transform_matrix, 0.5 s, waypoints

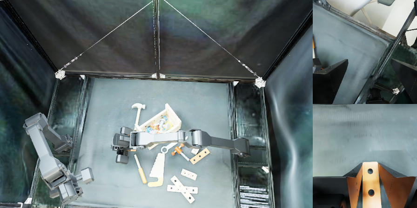R -1 183 19, 4 61 -79, 100 -6 0, 27. L -217 316 192, -12 -8 -99, -41 91 -2, 84. Camera -302 -70 1373, 38 4 -92, 4 -100 -3
right matrix: 0.048 0.998 0.040 -0.001 0.794 -0.062 0.605 0.183 0.607 0.003 -0.795 0.019; gripper: 0.027
left matrix: -0.902 -0.414 -0.124 -0.217 -0.407 0.910 -0.077 0.316 0.144 -0.019 -0.989 0.192; gripper: 0.084

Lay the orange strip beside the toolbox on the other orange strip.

right matrix: 0.047 0.998 0.043 0.001 0.717 -0.063 0.694 0.201 0.695 -0.002 -0.719 0.043; gripper: 0.020
left matrix: -0.901 -0.415 -0.124 -0.217 -0.408 0.910 -0.078 0.316 0.145 -0.019 -0.989 0.192; gripper: 0.086
